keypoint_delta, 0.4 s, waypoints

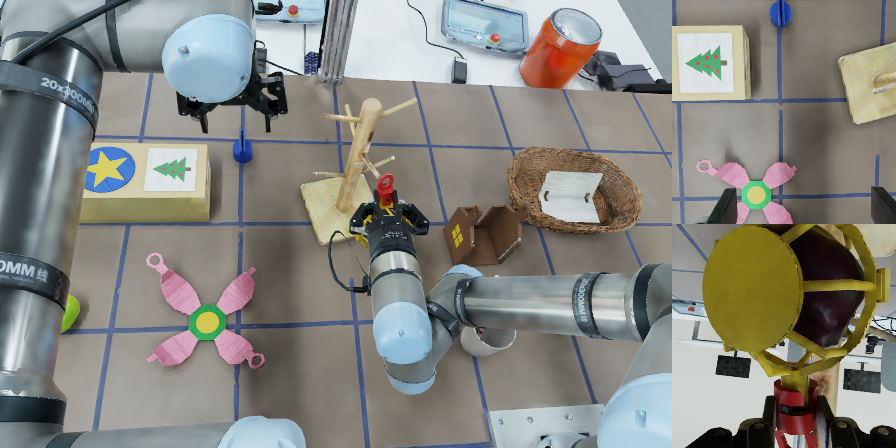R 189 708 479, 4 32 95, -99 12 0, 30. L -71 568 489, 4 100 5, 99 -5 10, 88. Camera 954, 12 86 50, 99 -14 0

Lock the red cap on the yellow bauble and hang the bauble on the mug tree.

R488516527472506499532498499 L500500500
